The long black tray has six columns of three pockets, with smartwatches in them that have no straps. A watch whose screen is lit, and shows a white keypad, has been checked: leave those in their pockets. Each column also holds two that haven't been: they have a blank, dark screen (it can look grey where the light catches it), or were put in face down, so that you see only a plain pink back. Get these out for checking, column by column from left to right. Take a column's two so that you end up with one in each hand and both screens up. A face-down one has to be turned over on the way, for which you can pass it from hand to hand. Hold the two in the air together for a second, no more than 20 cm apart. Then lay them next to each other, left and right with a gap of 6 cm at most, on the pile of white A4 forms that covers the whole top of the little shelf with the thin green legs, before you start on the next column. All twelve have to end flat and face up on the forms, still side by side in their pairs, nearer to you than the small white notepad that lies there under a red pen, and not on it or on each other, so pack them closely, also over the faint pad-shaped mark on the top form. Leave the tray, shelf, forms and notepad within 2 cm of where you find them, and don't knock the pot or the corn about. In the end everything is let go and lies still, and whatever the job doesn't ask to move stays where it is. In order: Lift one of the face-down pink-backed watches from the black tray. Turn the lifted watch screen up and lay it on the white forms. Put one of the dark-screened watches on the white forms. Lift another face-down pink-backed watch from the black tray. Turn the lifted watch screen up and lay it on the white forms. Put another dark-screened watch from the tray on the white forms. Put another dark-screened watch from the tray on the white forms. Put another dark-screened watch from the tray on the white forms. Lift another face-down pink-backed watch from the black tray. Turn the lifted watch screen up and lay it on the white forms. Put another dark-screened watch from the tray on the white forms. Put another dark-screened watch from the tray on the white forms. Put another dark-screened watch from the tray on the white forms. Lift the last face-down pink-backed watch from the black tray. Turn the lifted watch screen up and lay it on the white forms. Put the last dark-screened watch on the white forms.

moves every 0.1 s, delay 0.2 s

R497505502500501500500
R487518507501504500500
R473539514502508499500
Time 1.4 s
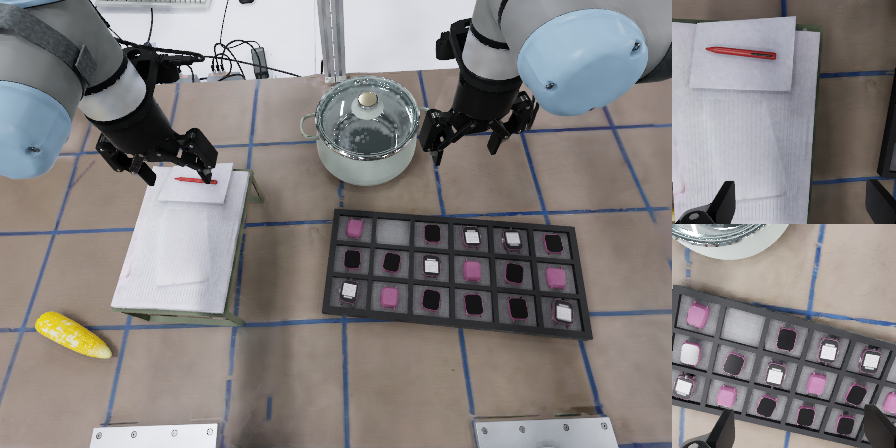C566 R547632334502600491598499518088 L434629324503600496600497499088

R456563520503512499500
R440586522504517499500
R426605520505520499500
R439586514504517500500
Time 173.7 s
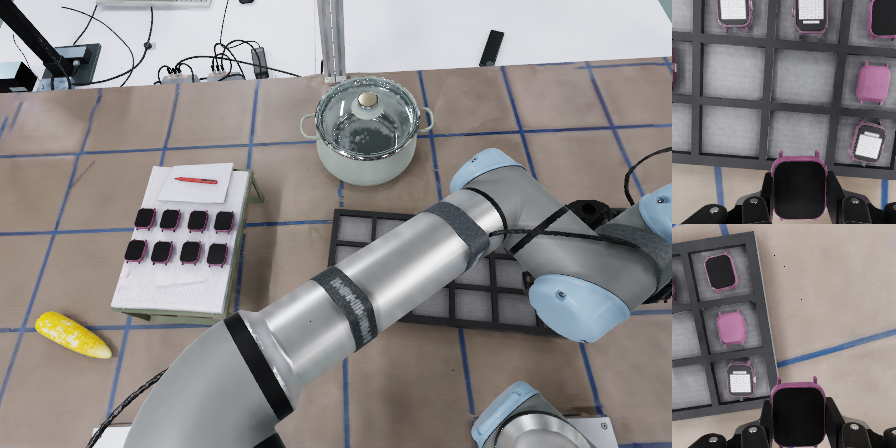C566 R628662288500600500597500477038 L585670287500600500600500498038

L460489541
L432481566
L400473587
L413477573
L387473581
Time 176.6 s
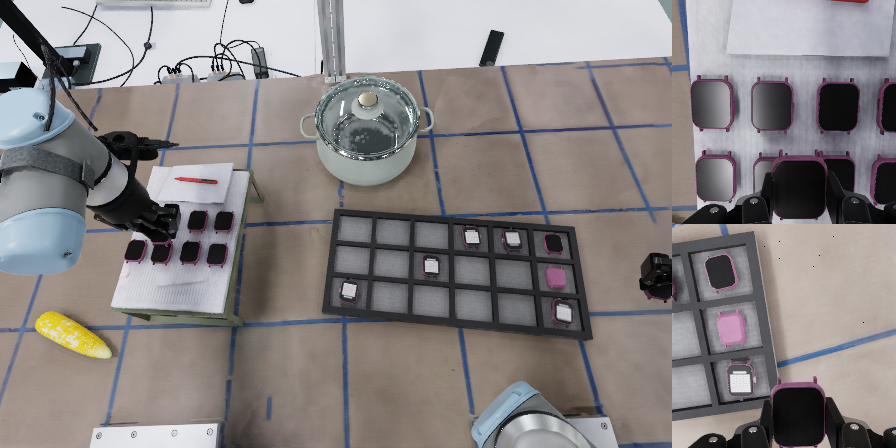C566 R628662288500600500597500477038 L411658311500600499600500496038

L463517454
L478511470
L488506483
L494502492
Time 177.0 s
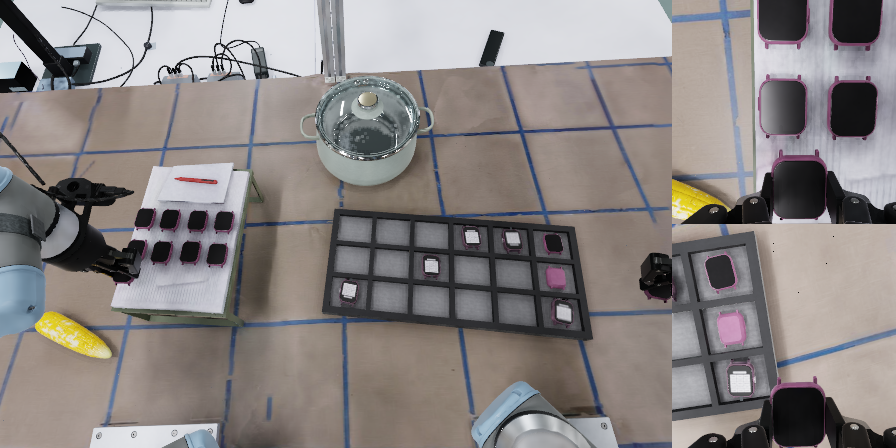C566 R628662288500600500597500477038 L396664296500600499600500496038

L497500496
L498499499
L499499500
hold
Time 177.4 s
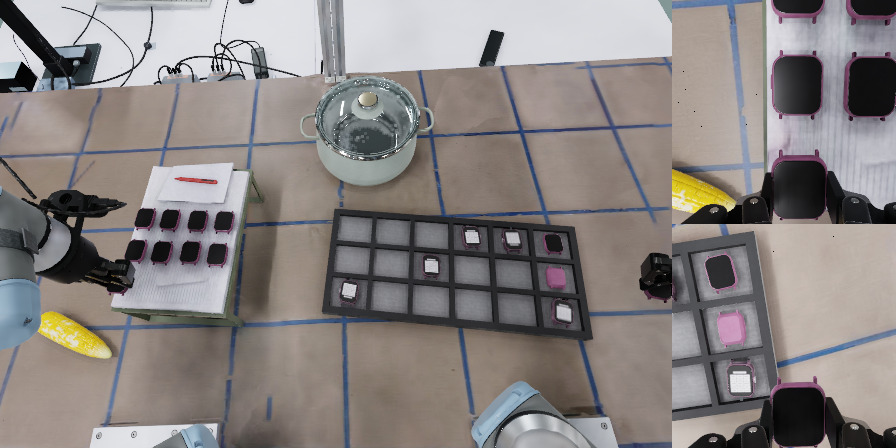C566 R628662288500600500597500477038 L394665293500600499600500496038

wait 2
L500504500
L500508500500501500490
L500510500
L500512500
L500513500
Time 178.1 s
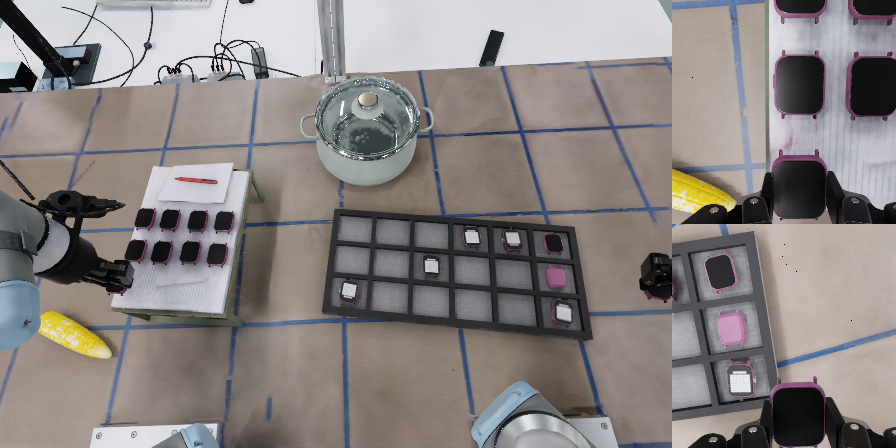C566 R628662288500600500597500477038 L394665293500600500600500495038

L500513500
L500512500
L500510500
L500507499500500500514
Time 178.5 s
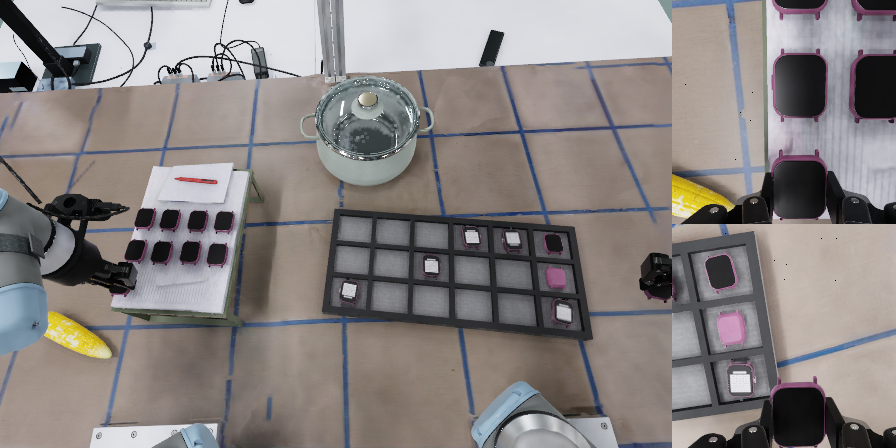C566 R628662288500600500597500477038 L394668293500600500600500495038

L500505499500500500506
L500504499500500500506
L500503499500500500506
L500502500
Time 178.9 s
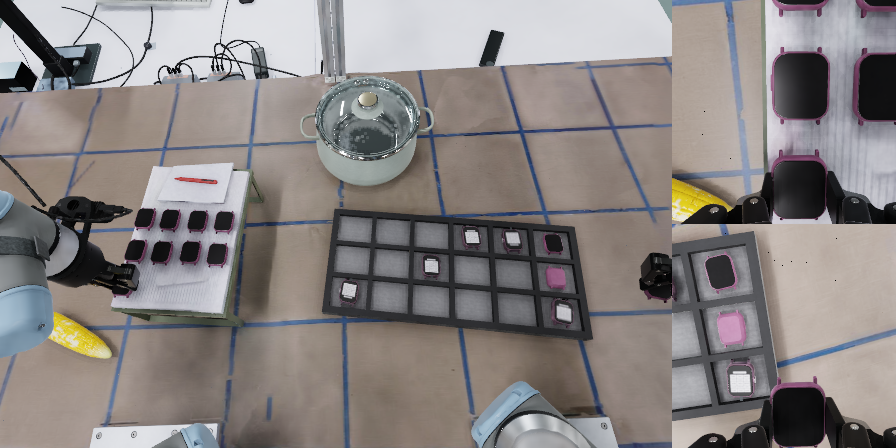C566 R628662288500600500597500477038 L394670293500600500600500495041

hold
L500494500
L500487500
L497477500
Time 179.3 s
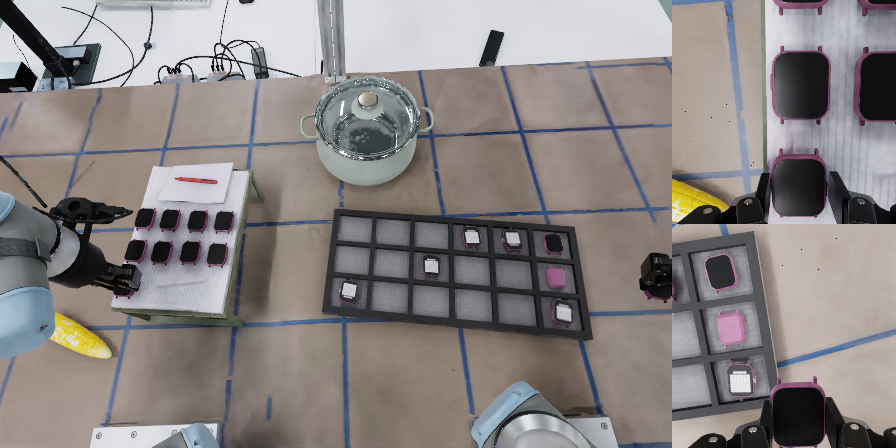C566 R628662288500600500597500477038 L394670293500600500600500495044

L493469500
L477458500500500500531
L462449499500500500531
L448445499500500500531
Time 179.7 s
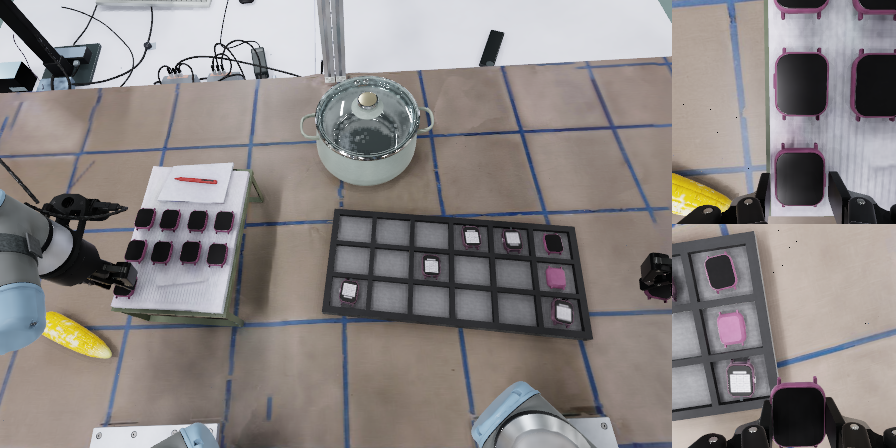C566 R628662288500600500597500477038 L393666293500600500600500495044

L438443498500500500530
L435446498500500500514
L434450497
L443458497
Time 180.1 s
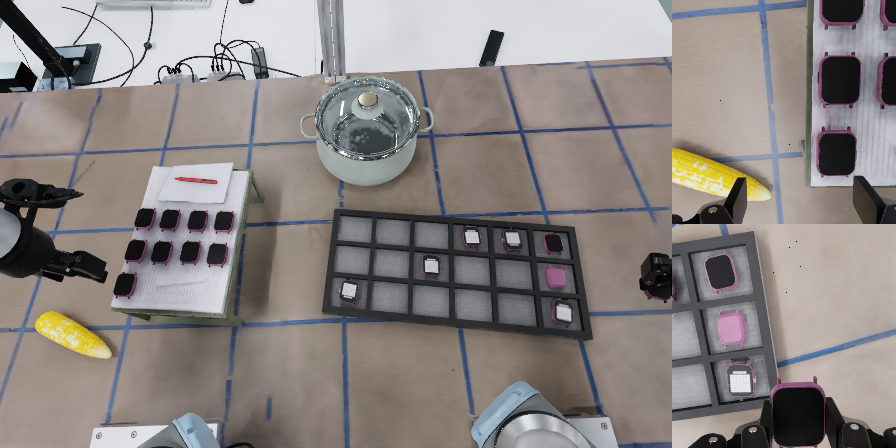C566 R628662288500600500597500477038 L382654293500600500600500495075

L451466498
L467477498
L479485499
L489492499
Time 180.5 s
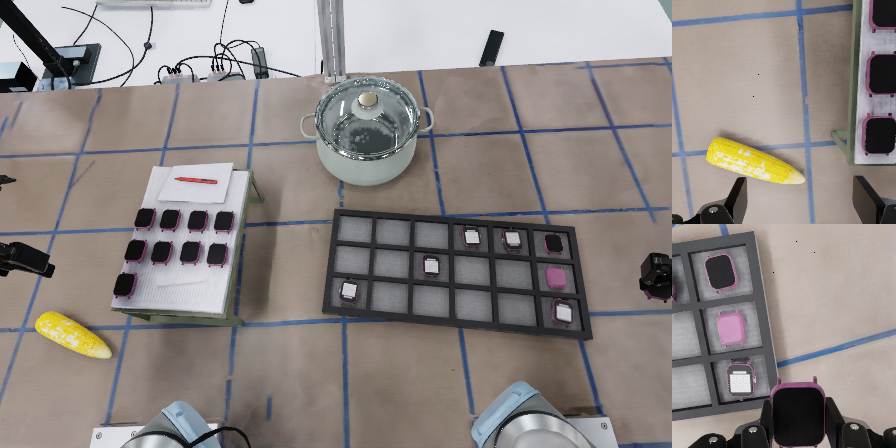C566 R628662288500600500597500477038 L368644292500600500600500495075

L494495500
L497497500
L499498500
hold
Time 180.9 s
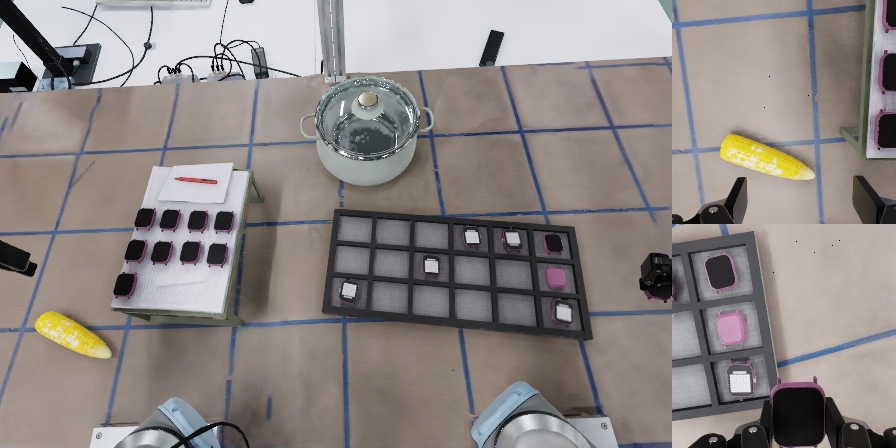C566 R628662288500600500597500477038 L364641292500600500600500495075

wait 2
R499499502
R496496509
R491492520500499500490
R484487535
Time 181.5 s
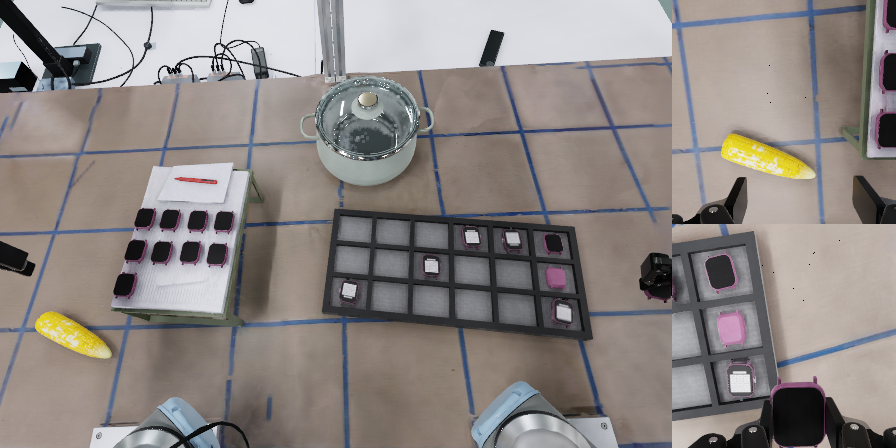C566 R628662288500600500597500477038 L364641292500600500600500495075

R475483550500498500490
R464479565
R449476579500497500490
R432475591500497500490
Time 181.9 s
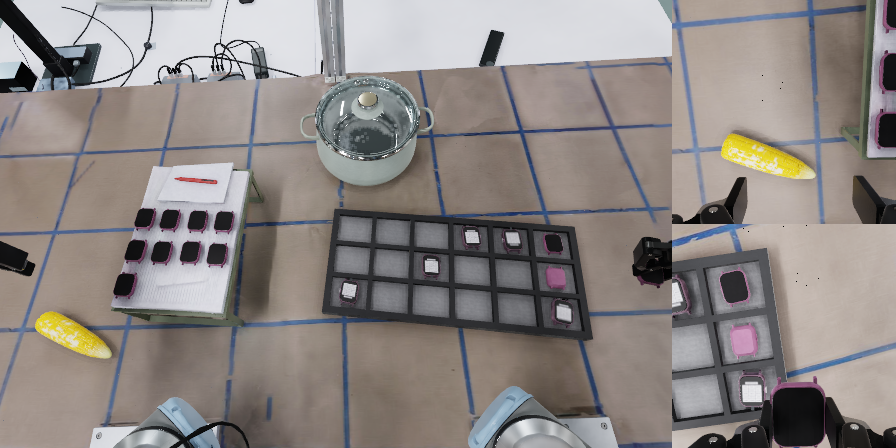C566 R624659296500600500597500478038 L364641292500600500600500495075

R412475599500496500490
R426481578
R408483580
R387485580499497500490
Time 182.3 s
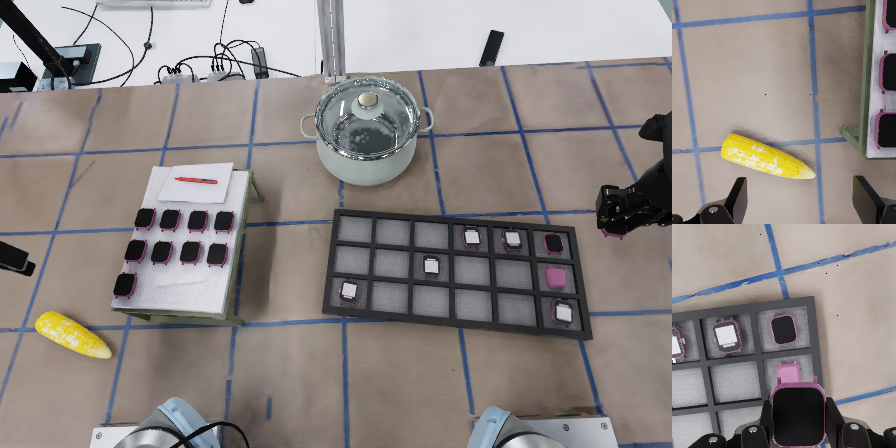C566 R610653316500600500598500480038 L364641292500600500600500495075

R405489563
R379491565499497500490
R407494546
R377496547500497500490
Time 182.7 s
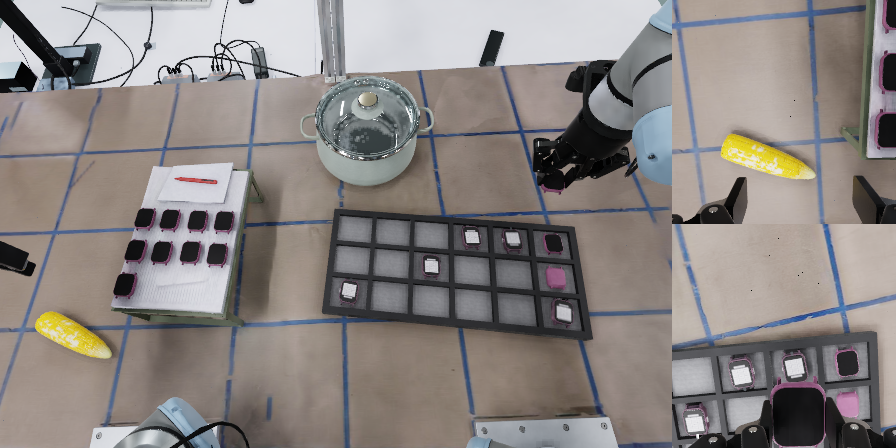C566 R587649335500600500598500482038 L364641292500600500600500495075

R404498533
R369500533
R397501522
R361503518500498500490
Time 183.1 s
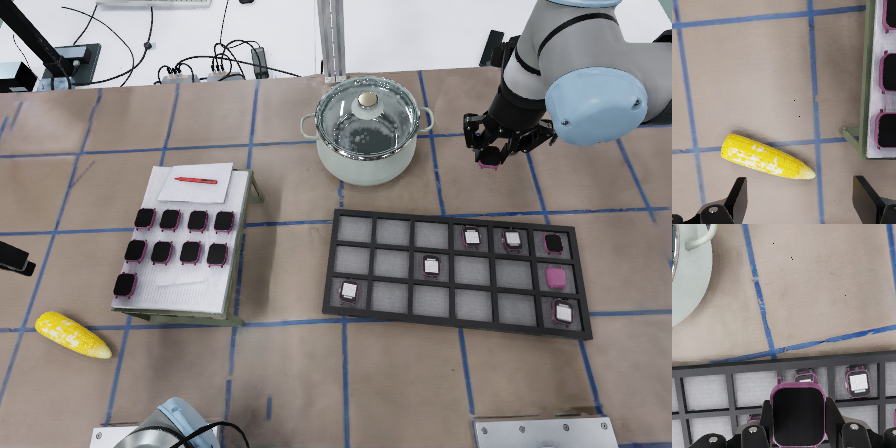C566 R561648346500600499599500485038 L364641292500600500600500495075

R391503511
R356507502500497500490
R388506498
R354510485
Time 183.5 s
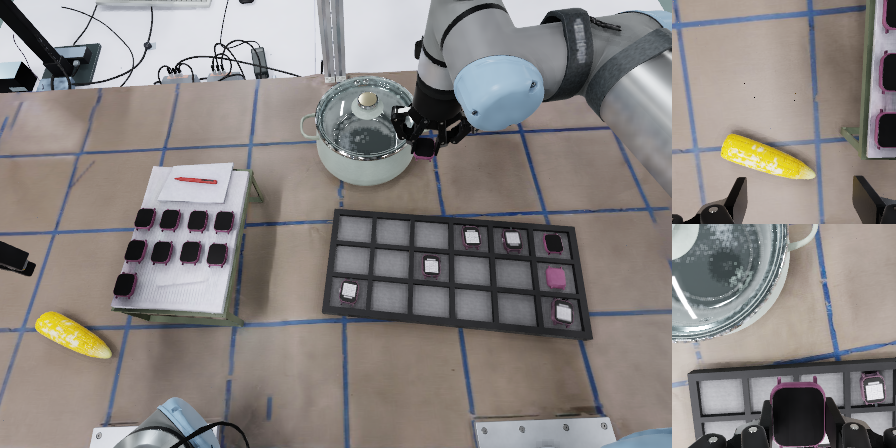C566 R532648351500600500599500486038 L364641292500600500600500495075

R387509485
R356513469500498500490
R389511473
R361515455500497500490
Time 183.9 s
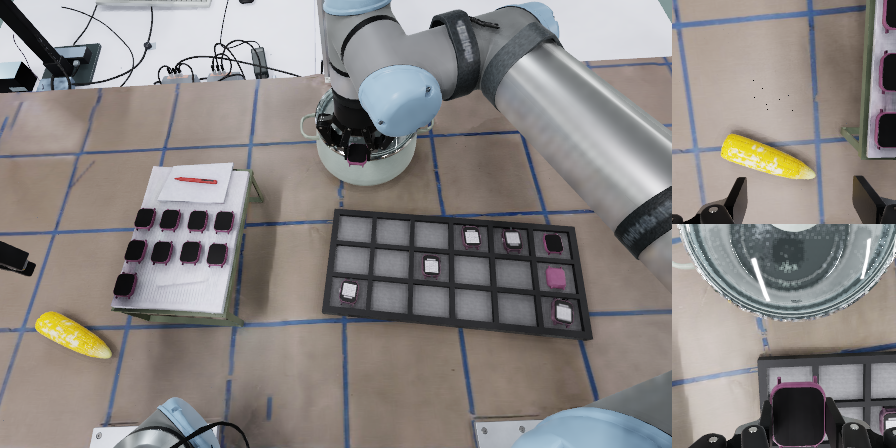C566 R501650349500600500599500488038 L364641292500600500600500495075

R394512462
R371517443
R402514454
R383518435500498500490
